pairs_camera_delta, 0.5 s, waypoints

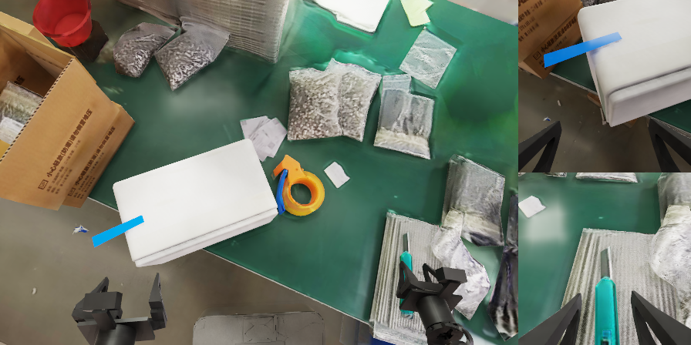R 355 218 682, 6 -56 83, 99 14 2, 50. L -232 200 542, -9 -61 79, 99 -3 10, 89. Camera 765, 5 -27 -96

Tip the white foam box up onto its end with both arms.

R: position x=-5 y=-11 z=-33 rotation rx=+0.1 ry=-5.5 rz=-2.5 grip=+1 | L: grip=-42
